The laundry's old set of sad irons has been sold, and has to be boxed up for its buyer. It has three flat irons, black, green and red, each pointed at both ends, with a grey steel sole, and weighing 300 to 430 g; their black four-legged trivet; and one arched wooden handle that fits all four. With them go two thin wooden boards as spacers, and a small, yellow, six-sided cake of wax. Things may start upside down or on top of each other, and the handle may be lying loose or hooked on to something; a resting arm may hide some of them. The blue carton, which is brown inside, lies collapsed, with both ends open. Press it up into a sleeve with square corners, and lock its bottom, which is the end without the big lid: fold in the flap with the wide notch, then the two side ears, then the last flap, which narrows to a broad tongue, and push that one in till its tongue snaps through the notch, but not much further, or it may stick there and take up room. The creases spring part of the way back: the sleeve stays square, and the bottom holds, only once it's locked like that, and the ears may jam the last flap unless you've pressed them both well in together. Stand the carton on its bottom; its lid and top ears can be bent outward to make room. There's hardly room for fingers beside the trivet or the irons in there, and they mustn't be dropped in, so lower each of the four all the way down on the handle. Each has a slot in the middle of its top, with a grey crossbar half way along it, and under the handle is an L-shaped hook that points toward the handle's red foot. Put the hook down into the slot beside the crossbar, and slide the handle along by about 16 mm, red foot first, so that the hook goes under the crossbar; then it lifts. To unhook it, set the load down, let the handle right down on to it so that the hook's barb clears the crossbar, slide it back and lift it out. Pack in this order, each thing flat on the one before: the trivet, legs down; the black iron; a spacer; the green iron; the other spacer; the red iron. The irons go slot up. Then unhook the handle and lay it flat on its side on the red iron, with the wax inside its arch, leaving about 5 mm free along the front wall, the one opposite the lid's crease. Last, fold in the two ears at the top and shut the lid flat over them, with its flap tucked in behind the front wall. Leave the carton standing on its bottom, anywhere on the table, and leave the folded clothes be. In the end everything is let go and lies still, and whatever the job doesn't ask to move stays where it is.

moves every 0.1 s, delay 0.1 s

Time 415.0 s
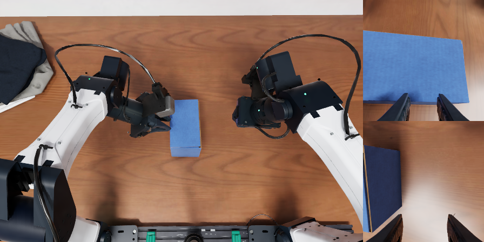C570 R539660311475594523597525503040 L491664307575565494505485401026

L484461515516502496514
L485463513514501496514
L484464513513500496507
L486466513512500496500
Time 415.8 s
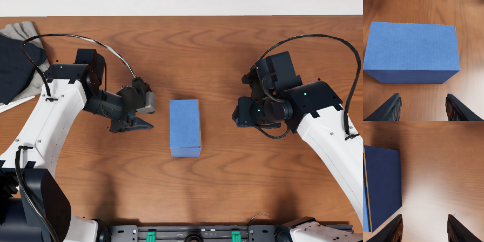C570 R539660311475594524597525503040 L482658308574567495501491400040

L491472512509499496500
L493474512509499496500
L496477512509499496500
L498479512508498496500
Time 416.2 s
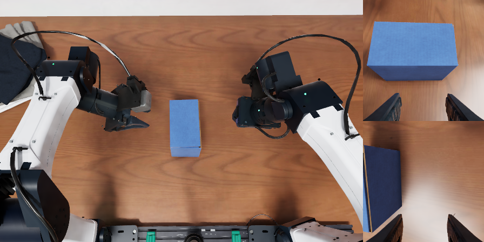C570 R539660311475594524597525503040 L480656308574567496501493400040

L498479511508498495500
L498479511507498495500
L499479511507498495500
L501481509506498495500
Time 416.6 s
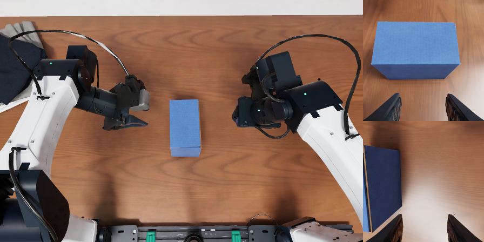C570 R539660311475594524597525503040 L479655310574567497501495400040

L502486504504499496500
L501490502503499497500
L501492501
L500494500
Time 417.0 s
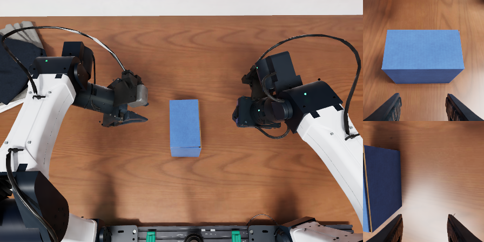C570 R539660311475594524597525503040 L479652311577564500502497400040

L500496500
hold
hold
hold
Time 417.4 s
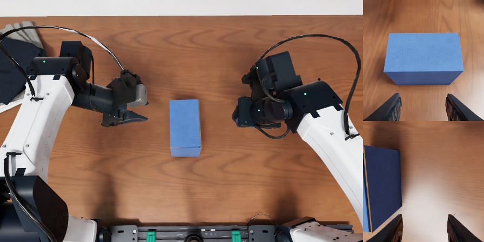C570 R539660311475594524597525503040 L479650311577564501502499400040

hold
hold
hold
hold
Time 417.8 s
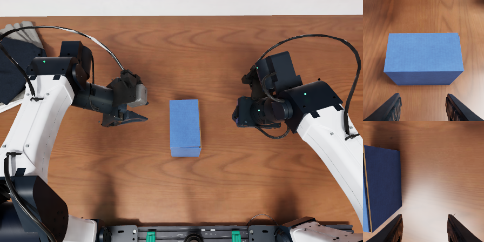C570 R539660311475594524597525503040 L479650311577564501502499400040

hold
hold
hold
hold
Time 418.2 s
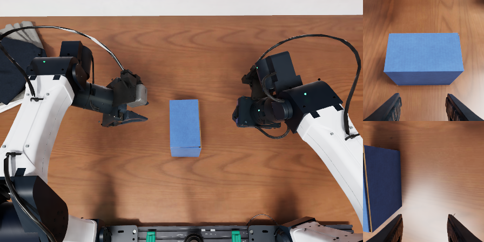C570 R539660311475594524597525503040 L479650311577564501502499400040

hold
hold
hold
hold
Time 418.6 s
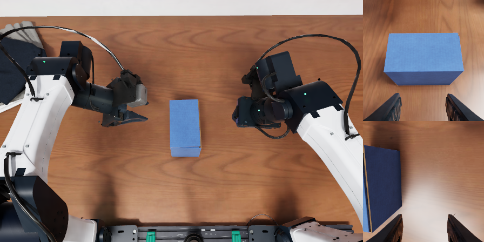C570 R539660311475594524597525503040 L479650311577564501502499400040

done
